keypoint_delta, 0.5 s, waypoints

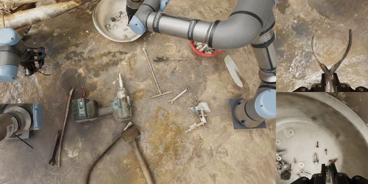R -34 1047 716, -13 99 -2, 28 2 -96, 13. L -523 1033 435, -12 99 -1, 8 0 -100, 15. Camera 1150, 1 96 29, 100 -1 0

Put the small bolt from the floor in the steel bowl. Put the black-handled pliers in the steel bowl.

R501560569493499488485499512 L500500500499500515501500485
